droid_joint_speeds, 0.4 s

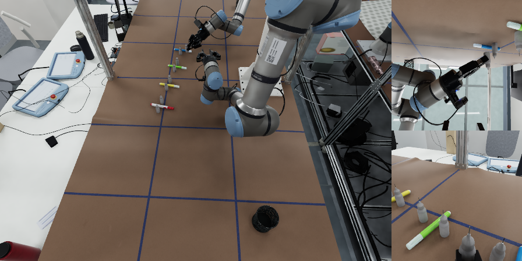R joints 20 -80 91 -20 61 44, 482 -237 79, 74 36 -56, 43 -90 -2, 20. L joints -22 -122 -75 -202 -98 -197, 358 -11 215, 15 -98 -12, 99 16 -1, 40. Camera 383 1114 1006, 2 -57 -82, -100 -3 0

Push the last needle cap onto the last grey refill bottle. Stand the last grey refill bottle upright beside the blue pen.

[0.01, -0.06, -0.16, 0.01, -0.30, 0.28, 1.00, 0.00, 0.00, 0.00, 0.00, 0.00, 0.00, 0.55]
